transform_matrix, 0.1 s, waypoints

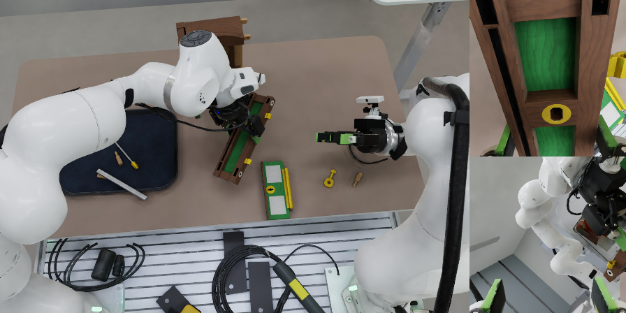R 328 -281 192, -12 91 39, 50 39 -77, 85. L 389 -84 115, -20 -28 -94, -53 -77 35, 73. Camera -163 -29 1156, 43 -2 -90, -8 -100 -1
right matrix: 0.857 0.500 -0.122 0.328 -0.100 0.394 0.914 -0.281 0.505 -0.771 0.388 0.192; gripper: 0.085
left matrix: 0.820 -0.535 -0.205 0.389 -0.572 -0.769 -0.284 -0.084 -0.006 0.350 -0.937 0.115; gripper: 0.073

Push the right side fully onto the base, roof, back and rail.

right matrix: 0.858 0.500 -0.122 0.330 -0.100 0.395 0.913 -0.251 0.505 -0.771 0.389 0.192
left matrix: 0.828 -0.524 -0.200 0.380 -0.557 -0.723 -0.409 -0.063 0.069 0.450 -0.890 0.145; gripper: 0.033
